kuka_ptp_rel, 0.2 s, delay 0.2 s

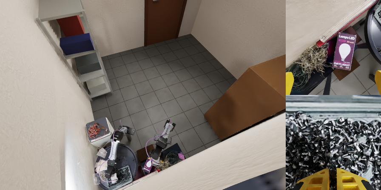R joints 1 122 86 -26 -9 -32, 508 -194 39, 48 17 -86, 54 -83 14, 4. L joints -16 79 98 -83 -7 -13, 281 172 297, 46 0 -89, -1 -100 0, 93. Camera 448 92 1635, -52 -13 -85, -24 97 0

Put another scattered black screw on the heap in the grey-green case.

R: PTP_REL {A1 -0.04, A2 -0.03, A3 -0.16, A4 0.25, A5 0.16, A6 0.09}
R: GRIP(18.6)
